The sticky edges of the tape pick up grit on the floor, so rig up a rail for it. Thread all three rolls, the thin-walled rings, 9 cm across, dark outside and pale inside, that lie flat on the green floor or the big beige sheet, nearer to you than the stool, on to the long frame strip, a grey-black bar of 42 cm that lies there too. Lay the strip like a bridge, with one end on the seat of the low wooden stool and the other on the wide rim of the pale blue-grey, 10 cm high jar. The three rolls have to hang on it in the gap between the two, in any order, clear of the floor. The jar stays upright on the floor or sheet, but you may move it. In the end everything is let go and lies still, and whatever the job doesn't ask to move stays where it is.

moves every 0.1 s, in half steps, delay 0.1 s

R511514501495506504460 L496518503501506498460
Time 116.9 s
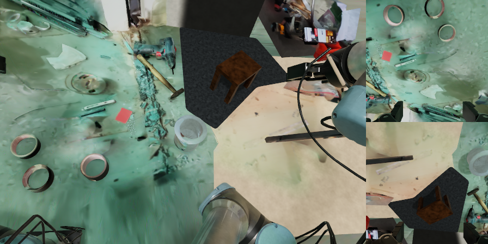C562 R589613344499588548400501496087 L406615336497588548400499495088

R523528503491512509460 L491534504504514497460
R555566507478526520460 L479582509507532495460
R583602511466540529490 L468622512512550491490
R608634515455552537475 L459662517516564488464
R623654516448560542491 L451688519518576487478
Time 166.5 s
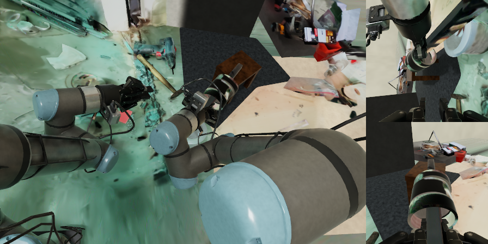C562 R545683366552550569580500440023 L493669365580539546469592475024

R501510498
R501506498
hold
hold
hold
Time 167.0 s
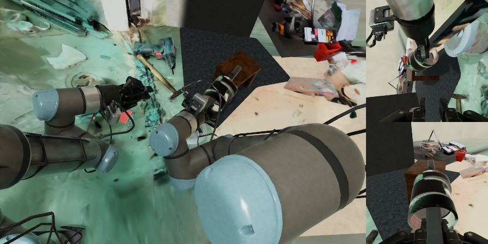C562 R545684366552550569580500440023 L493669365580539546469592475024

hold
hold
R500500500500500500529
R500500500500500500529
R498490499500500500529
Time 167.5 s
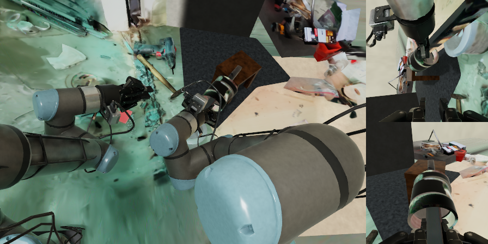C562 R545684366552550569580500440023 L493669365580539546469592475024

R498482499500500500529
R494454494500500500519
R493430492
R489400487
R486376483
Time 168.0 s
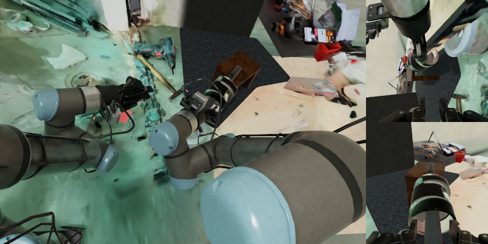C562 R545680365552550569580499440052 L493669365580539546469592475024

R482356479
R479340475
R483358477
R485380481
R490416485
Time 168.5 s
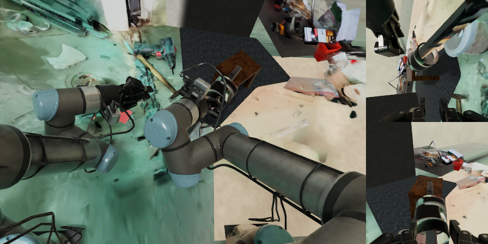C562 R542659362552550569580499440052 L493669365580539546469592475024

R493448492
R496470495
R498484499
R500490500
R500492500
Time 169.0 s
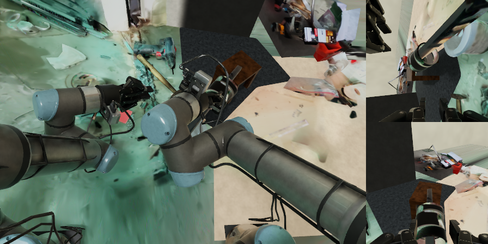C562 R541653361552550569580499440052 L493669365580539546469592475024

R500494500
hold
hold
hold
hold
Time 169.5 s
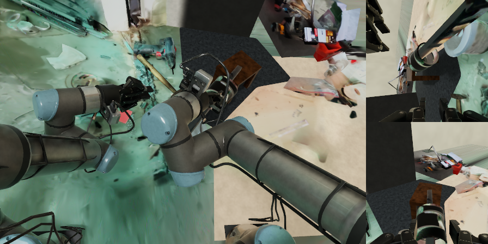C562 R541652361552550569580500440052 L493669365580539546469592475024

hold
hold
hold
hold
hold
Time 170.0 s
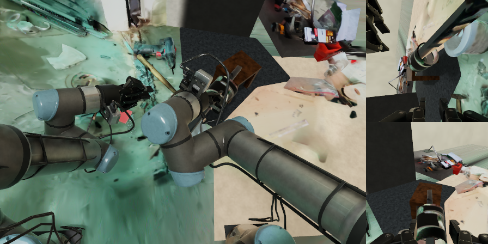C562 R541652361552550569580500440052 L493669365580539546469592475024

hold
hold
hold
hold
hold
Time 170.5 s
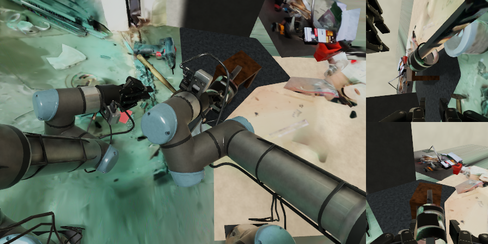C562 R541652361552550569580500440052 L493669365580539546469592475024

done
